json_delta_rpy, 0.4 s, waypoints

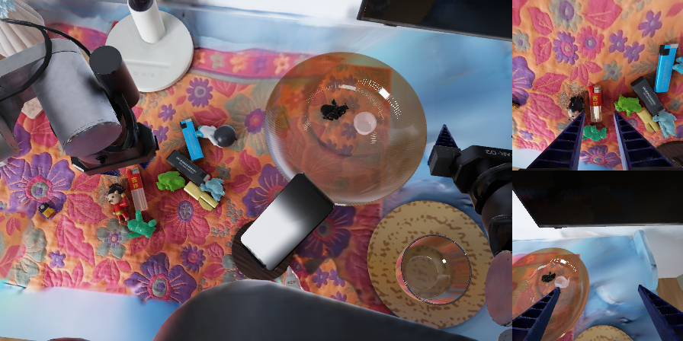R 434 -219 227, 80 12 -59, 14 -99 -2, 103. L 301 271 66, 2 1 -100, 50 -86 0, 40. Camera 141 16 878, 25 7 -97, 26 -97 0

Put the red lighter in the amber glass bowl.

{"left": {"position": {"x": -2.3, "y": 5.9, "z": -1.5}, "rotation": {"roll": -0.5, "pitch": 0.4, "yaw": 0.7}, "grip": 0.38}}
